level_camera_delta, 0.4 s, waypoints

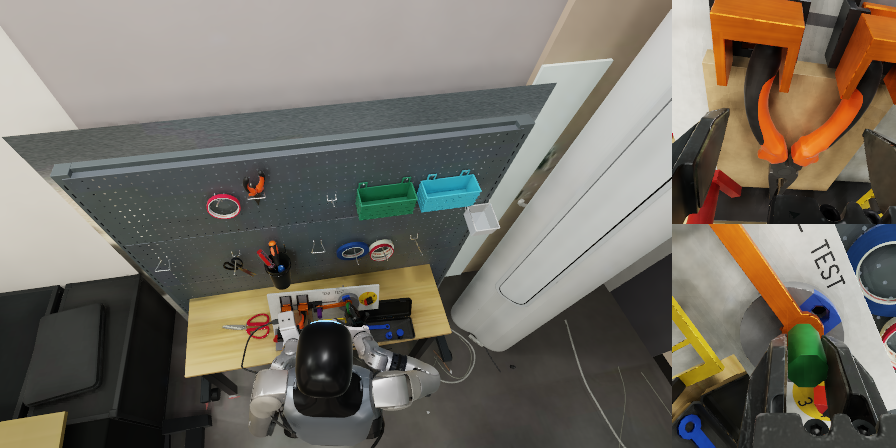R 47 1121 431, -28 38 88, 46 -76 47, 19. L -132 1187 409, -2 59 81, 100 -1 4, 80. Camera 1328, 0 82 57, 100 0 0

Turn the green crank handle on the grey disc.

R489510490499482467488 L500500500500500500501
